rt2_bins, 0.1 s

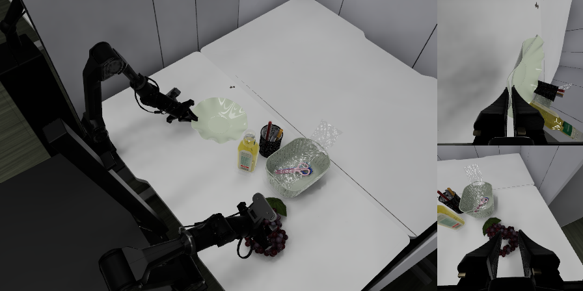R 264 -329 219, 76 -6 -65, -10 -100 -2, 32. L 354 228 54, 61 -37 -70, 61 -34 72, 5. Camera -105 -611 1259, 32 46 -83, 82 -57 0

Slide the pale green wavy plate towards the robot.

0 128 128 128 128 128 128 173 115 129 128 128 128 123 255
